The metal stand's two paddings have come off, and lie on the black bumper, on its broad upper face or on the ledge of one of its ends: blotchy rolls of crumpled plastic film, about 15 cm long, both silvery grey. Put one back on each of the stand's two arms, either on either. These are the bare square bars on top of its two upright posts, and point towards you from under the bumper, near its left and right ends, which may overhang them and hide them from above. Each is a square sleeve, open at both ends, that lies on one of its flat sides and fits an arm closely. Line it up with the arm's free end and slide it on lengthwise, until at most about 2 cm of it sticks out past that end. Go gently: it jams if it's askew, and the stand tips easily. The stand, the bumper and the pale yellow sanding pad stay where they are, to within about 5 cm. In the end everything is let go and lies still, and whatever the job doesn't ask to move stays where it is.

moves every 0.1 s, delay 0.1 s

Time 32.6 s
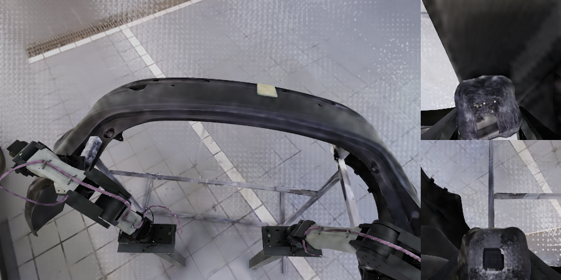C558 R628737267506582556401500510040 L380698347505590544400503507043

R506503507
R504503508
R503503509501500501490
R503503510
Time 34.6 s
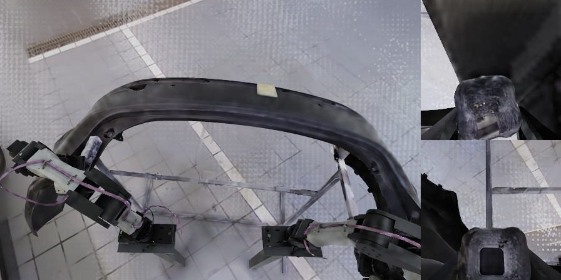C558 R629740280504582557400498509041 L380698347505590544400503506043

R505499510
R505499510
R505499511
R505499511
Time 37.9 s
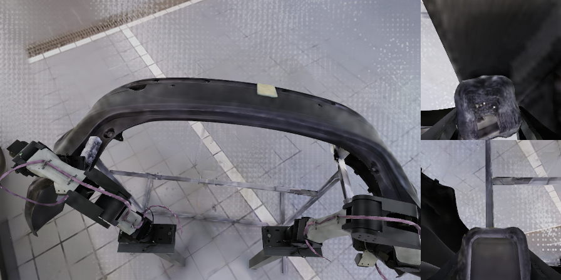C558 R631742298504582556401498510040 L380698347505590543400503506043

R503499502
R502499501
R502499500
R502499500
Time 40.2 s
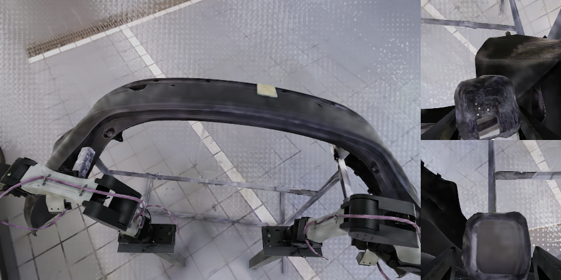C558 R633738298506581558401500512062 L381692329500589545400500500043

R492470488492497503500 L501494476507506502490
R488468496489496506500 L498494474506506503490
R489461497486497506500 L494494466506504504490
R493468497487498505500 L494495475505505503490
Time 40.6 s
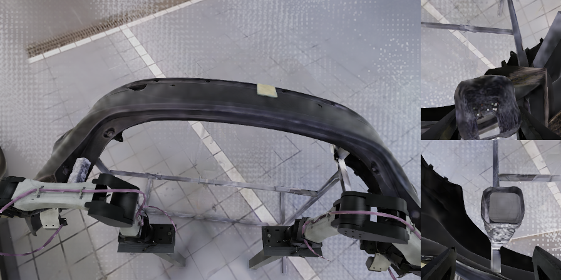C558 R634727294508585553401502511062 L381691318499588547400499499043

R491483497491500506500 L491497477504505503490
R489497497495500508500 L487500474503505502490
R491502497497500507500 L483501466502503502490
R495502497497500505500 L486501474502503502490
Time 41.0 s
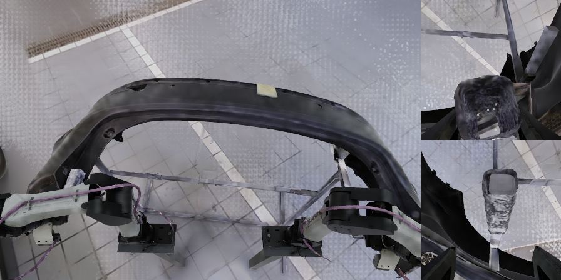C558 R633721294507588547401502511062 L379691307497588548400497499043

R497502496497500503500 L485503474501503502490
R498502496497499503500 L484505471500503502490
R499501497498499502500 L478506464499502502490
R500501498 L482506471
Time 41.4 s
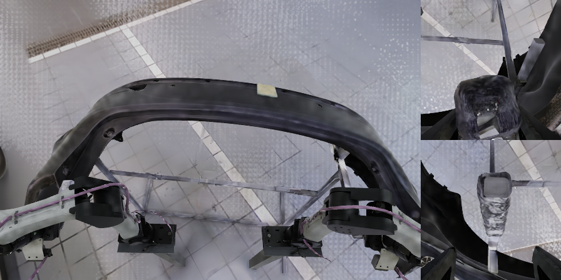C558 R632721293505589545401500511062 L375692297495588548400496498043

L480513477501503502490
L477519480502504503490
L470525476503503503490
L472520481502502504490
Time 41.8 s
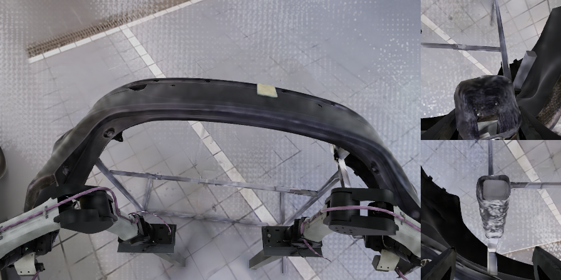C558 R632721293504590544401499511062 L371696289496588548400496499043

L470522487503503505490
L468525492504503506490
L463532493505504505490
L468528495505503505490
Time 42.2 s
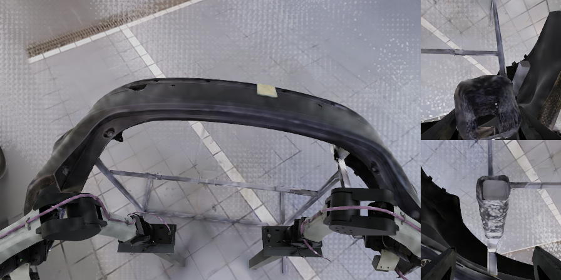C558 R632721293503590544401499511062 L364704285497587549400496501043

L466527497506503506490
L464526498506503507490
L460532498507503506490
L467527499506502505490
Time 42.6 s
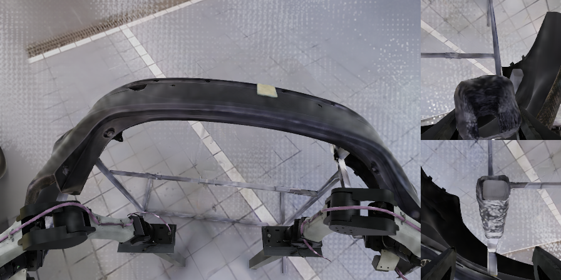C558 R632721293503590544401498511062 L357713282497586551400494503043

L469529501507502505490
L469530504507503506490
L466536505507503506490
L472531505507503505490
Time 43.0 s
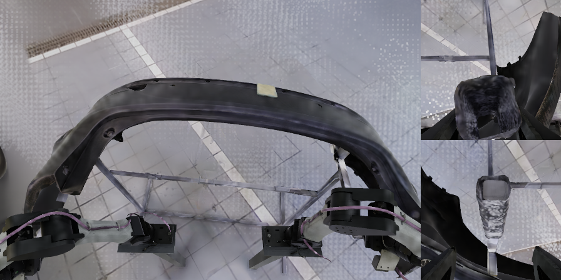C558 R632721293503590544401499511062 L350722281496584554400493504043

L474532507507502505490
L473533508507502506490
L471540510507502506490
L476534510507502505490
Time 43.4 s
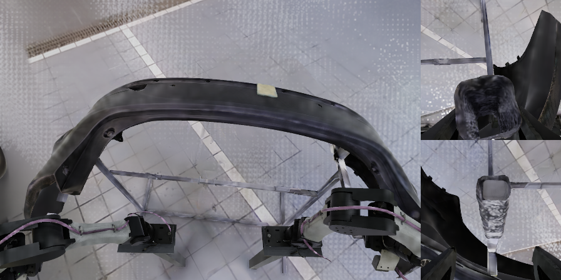C558 R632721293503590544401499510062 L344732282496582557401491505043

L476535510507502505490
L475535510507502506490
L472541511508502506490
L478535510507502504490
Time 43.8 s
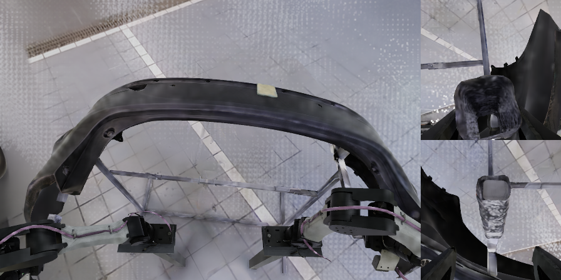C558 R632721293503590544401499510062 L339743283495580560401489506043

L480532516507502504490
L482527519507501504490
L482525522507501504490
L484524520507501503490
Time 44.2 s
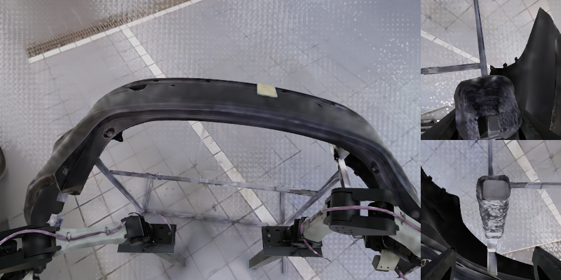C558 R632721293503590544401499510062 L335752287495578562401487509043

L489518520506500502490
L491512518506499502490
L494508519506499501490
L497508518506498500490
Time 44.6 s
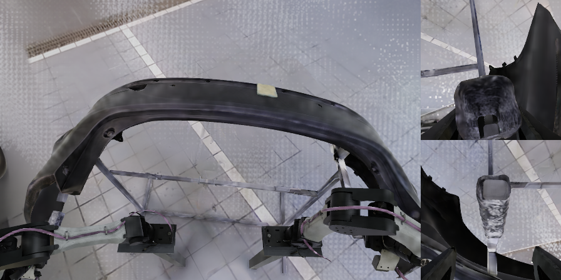C558 R632721293503589545401499510062 L332755291495577563402484511043

L500508518506498499490
L501507517506498499490
L499505516505499499490
L498504516505499500490
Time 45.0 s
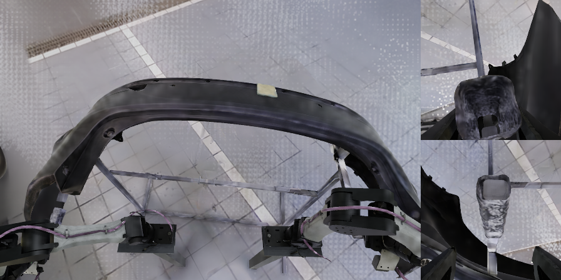C558 R632721293503589545401499510062 L332757294495577564402485510043

L498503513505499500490
L499502510505499500490
L499502507505498500490
L499502506505498500490
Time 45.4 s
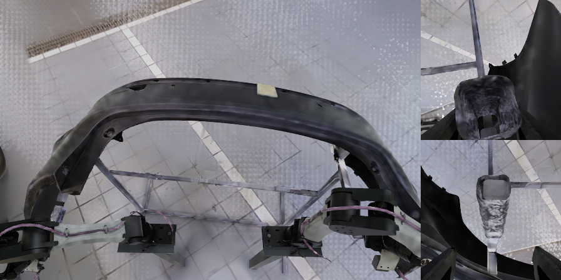C558 R632721293503589545401499510062 L332757296495577564402485511043

L500501506505499500490
L500501506505499500490
L500501505504499500490
L501503504503499499490
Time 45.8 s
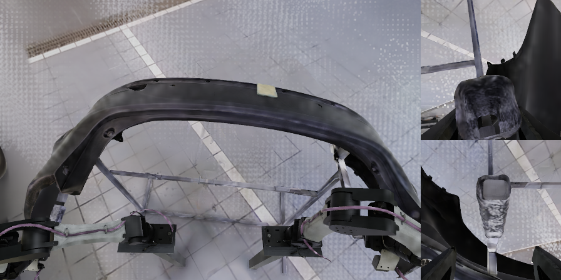C558 R632721293503589545401499510062 L331757297494575566402484509043

L501503503
L501503502
L502504501
L502504500
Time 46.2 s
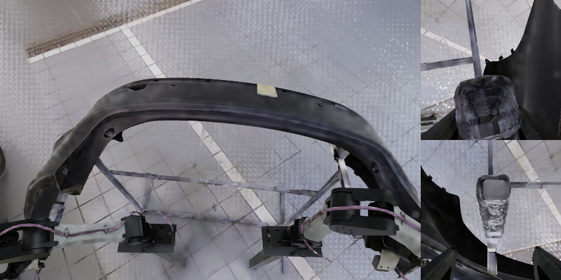C558 R632721293503589545401499510062 L331757298493574567402484508043

L502504500
L501503500
hold
hold
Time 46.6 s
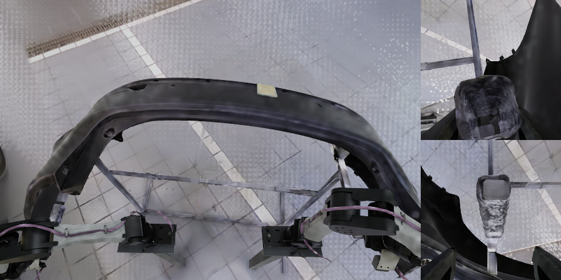C558 R632721293503589545401499510062 L331758298494573568402485508043

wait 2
L502497500501499499490
L505495500502498498490
L508494500502496498490
L510492501503495497490
L506490500502496499490
L496485498501497502490
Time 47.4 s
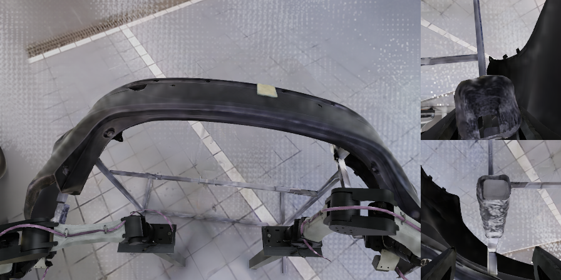C558 R632721293504589545401499510062 L336760300497572569401491506043

L492483497501498505490
L492483496500498505490
L492483496500499505490
L492483496500499505490
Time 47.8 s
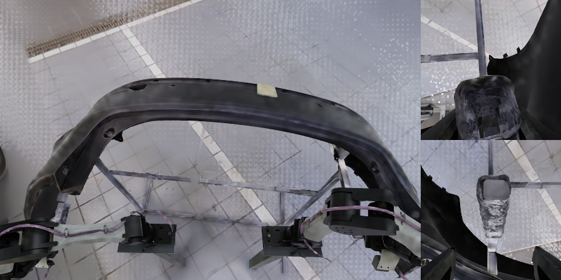C558 R632721293504589545401499510062 L336760300497572570400491505043

L493485496500499504490
L495488497500499503490
L498494499
hold
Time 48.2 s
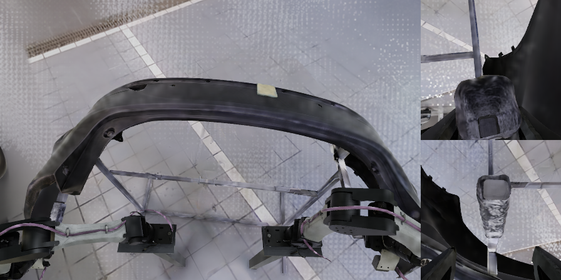C558 R632721293504589545401499510062 L334756299493572569401487504043

L501502501
L502502501
L502502501
L501502501
L502502501
L501502501
L502502500
L501501500
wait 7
L501502503
L501502506500502500490
L500502506
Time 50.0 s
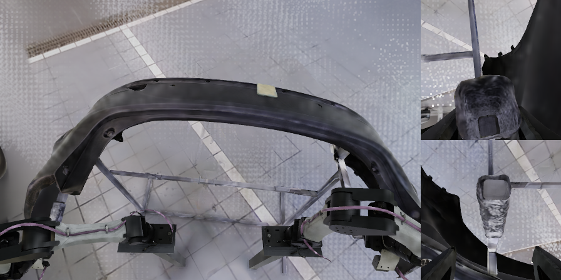C558 R632721293504589545401499510062 L334755299493572570401487503043

L499501507
L498500509500503501490
L498500508
L497499508500503501490
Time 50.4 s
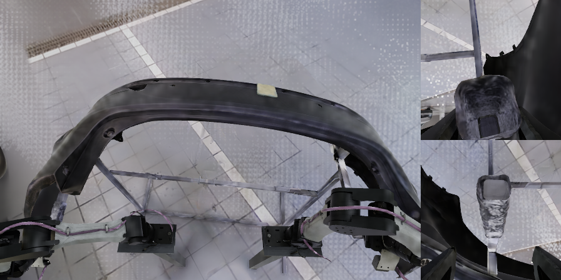C558 R632721293504589545401499510062 L334756301495572570401487505043

L497499508500503501490
L496499507
L495498508500503502490
L494498508499503502490
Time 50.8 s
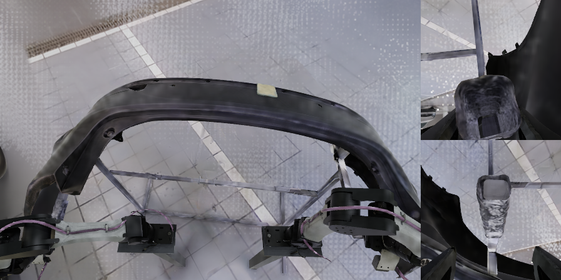C558 R632721293504589545401499510062 L335755303496571570401488507043

L494498507499503502490
L495498508499503502490
L495498509500503502490
L496498507500503502490
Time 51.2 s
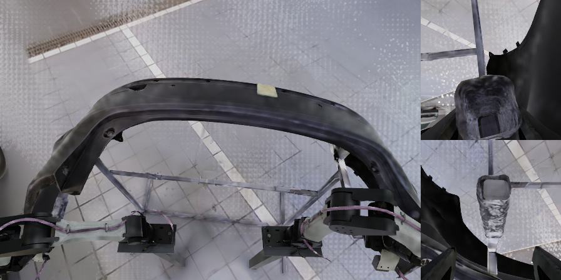C558 R632721293504589545401499510062 L334755305497572570401487509043

L496497509500502502490
L498497510
L498497509
L499497510
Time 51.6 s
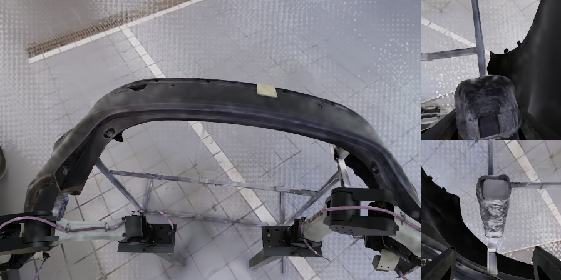C558 R632721293504589545401499510062 L334755306498572570401487510043

L500496511500500502490
L499496511
L499495513
L499495514499500502490
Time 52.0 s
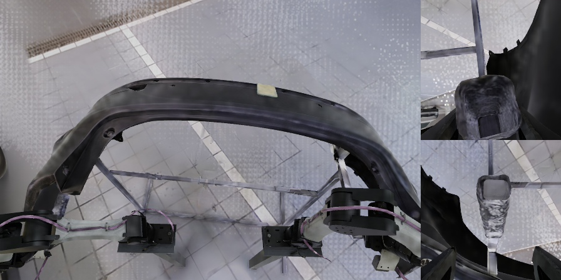C558 R632721293504589545401499510062 L334755308497571570401487509043

L500495511
L500495511
L500495511
L499495510
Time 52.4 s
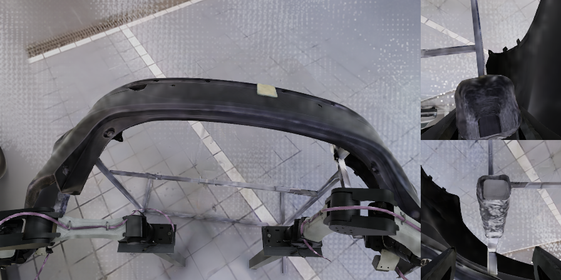C558 R632721293504589545401499510062 L335755310497571570401488508043

L499494511
L499494512
L499494510
L499494511
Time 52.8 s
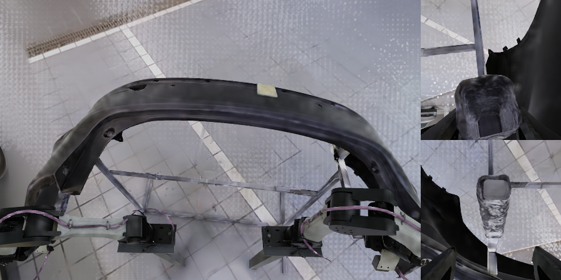C558 R632721293504589545401499510062 L335755313497571570401488508043

L499494511
L499495510
L499495511
L499494512
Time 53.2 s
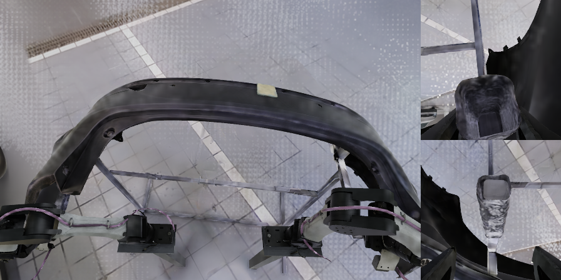C558 R632721293504589545401499510062 L336754315497571570401488508043

L499495510
L498495508
L498495506
L498496505
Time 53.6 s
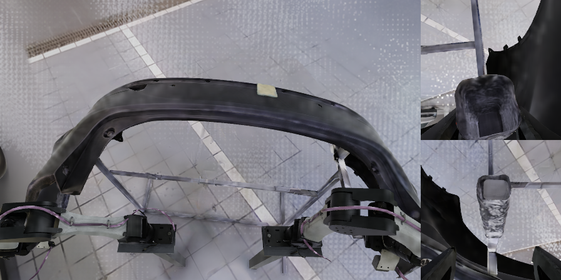C558 R632721293504589545401499510062 L336754316497572570401488508043

L498496504
L498496504
L498496504
L498496502
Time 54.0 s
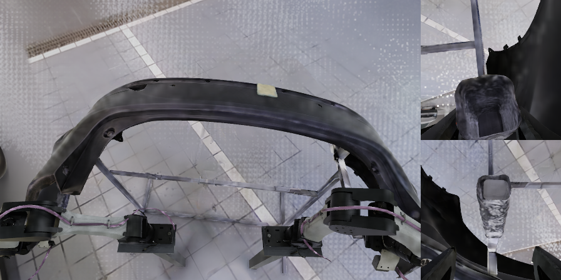C558 R632721293504589545401499510062 L336754317497572570401487508043

L498497500
L498498499
L499498499
L498498499
L498498499
L499498499
L499498499
L499498499
L499499499
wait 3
L499499500501499500514
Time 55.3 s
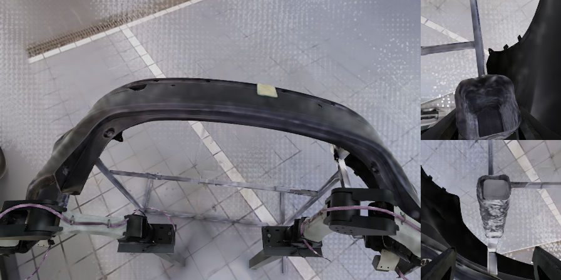C558 R632721293504589545401499510062 L336753318497572569401486509043

L499499500501499500513
L499499501501500500512
hold
L501505499
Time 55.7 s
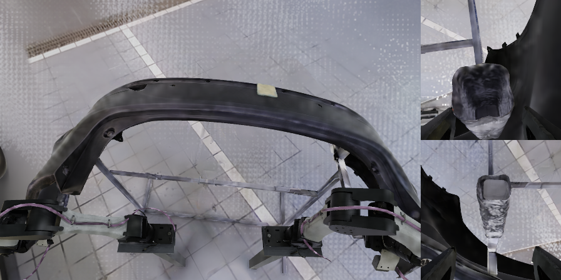C558 R632721293504589545401499510062 L335752318496571570402485509054

L501505499
L501505499
L501505499
L499507490505498497500
L497510481509496495500
L498511481509496495500
L502513481510496494500
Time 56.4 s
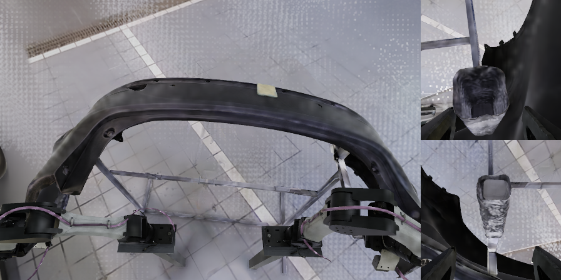C558 R632721293504589545401499510062 L333752315494568573401485505054

L505511488510498494500
L503509490511498494500
L503509492510499495500
L505509492512497494492
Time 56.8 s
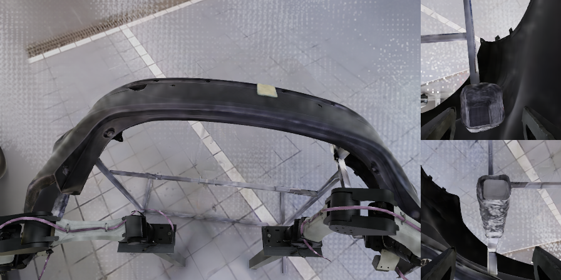C558 R632721293504589545401499510062 L332754309493562578401488500054

L505509494514496493492
L505508497515496492495
L505508499518495491488
L506507501521493490488
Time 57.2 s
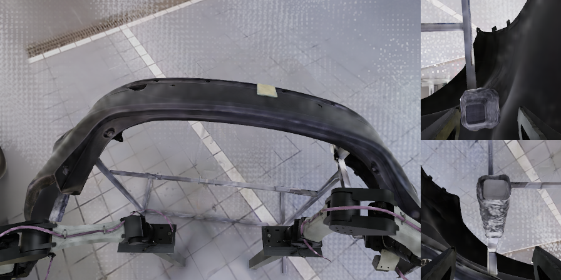C558 R632721293504589545401499510062 L332756306491553584400492494044

L506507502523492489483
L506507502524491488489
L505504503518494491494
L505501503512496493500
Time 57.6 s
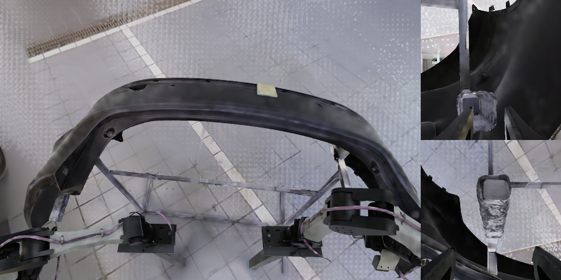C558 R632721293504589545401499510062 L332758306488537592401501487025

L505498503507498495500
L504499502505498496500
L504501502504499496500
L505502502504499496500
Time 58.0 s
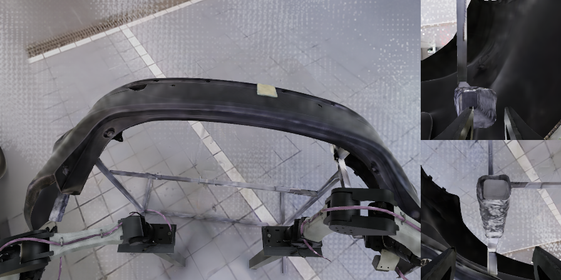C558 R632721293504589545401499510062 L332757306486532594401503485025

L505504501503499497500
L504505501502499497500
L503504500
L502502500
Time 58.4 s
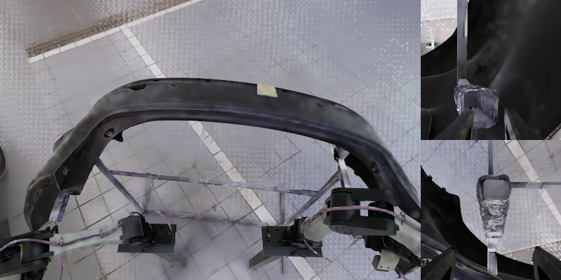C558 R632721293504589545401499510062 L333758307486529595401506484025

L502501500
L502501500
L502501500
L502501500
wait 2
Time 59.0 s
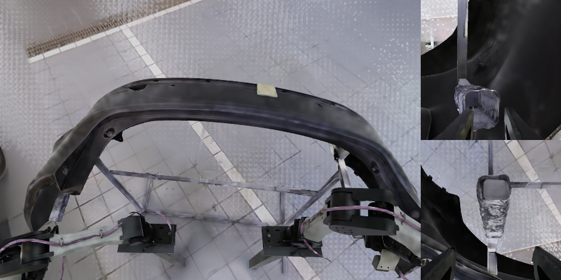C558 R632721293504589545401499510062 L333758307486529595402506484025

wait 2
L500499503500501500500
L501499506499502500500
L502498508499503500500
L502497510499503501500
L501496511499504501500
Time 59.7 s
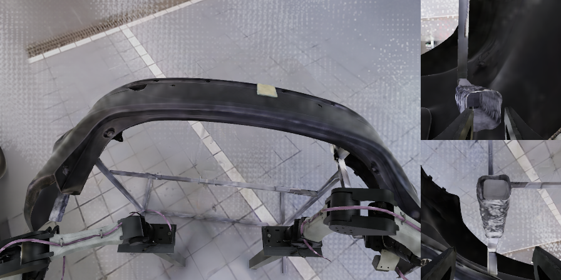C558 R632721293504589545401499510062 L334758307487529595402507484025

L501495513499504501500
L499494512499504502500
L499493511499504503500
L499492509499503503500
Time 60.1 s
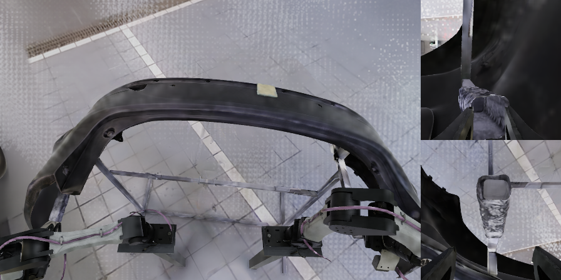C558 R632721293504589545401499510062 L335758310490529595401508487025

L499491509499503503500
L499490510499503503500
L497489509499503504500
L497487510499504504500
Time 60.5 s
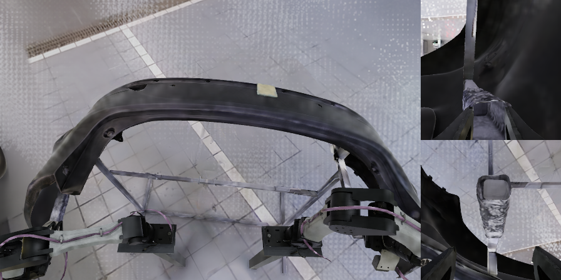C558 R632721293504589545401499510062 L336758312492529595401509489025

L496486510499504505500
L496486509499503505500
L495485509498504505500
L496484510498504505500
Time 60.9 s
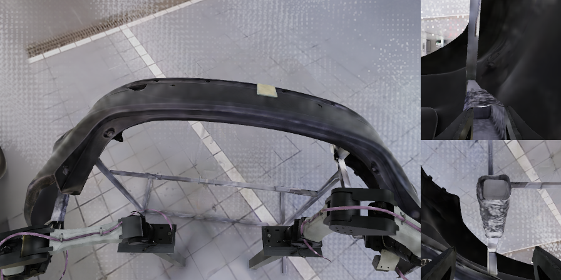C558 R632721293504589545401499510062 L336758314494528596401510491025

L495484510498504506500
L496483512498504506500
L497482515498505506500
L496482515498505506500
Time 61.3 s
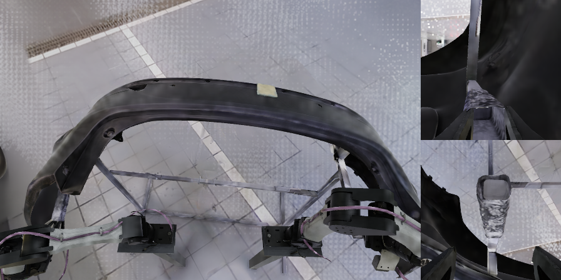C558 R632721293504589545401499510062 L337758315494528596401510491025

L495482515498505506500
L495482515498505506500
L495483514499505506500
L496482516499506506500
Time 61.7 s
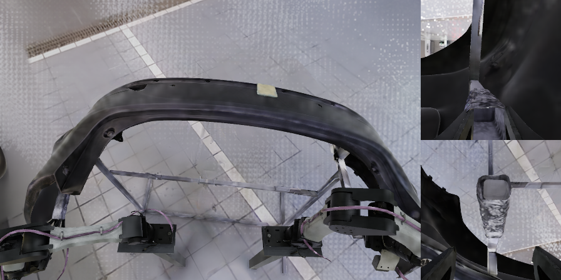C558 R632721293504589545401499510062 L337758317496529596401509493025

L497482518499506506500
L496482518499506506500
L497481520499505506500
L498481522499503506500
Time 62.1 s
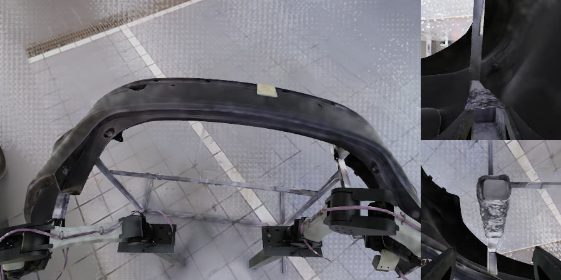C558 R632721293504589545401499510062 L337757317497529596401509494025

L498481522499503506500
L498481523500502505500
L500500500500500500500
hold
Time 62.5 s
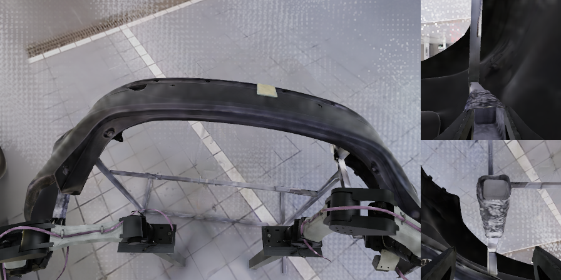C558 R632721293504589545401499510062 L337757318494530595401507492024

hold
L501499503
L501499503
L500499502
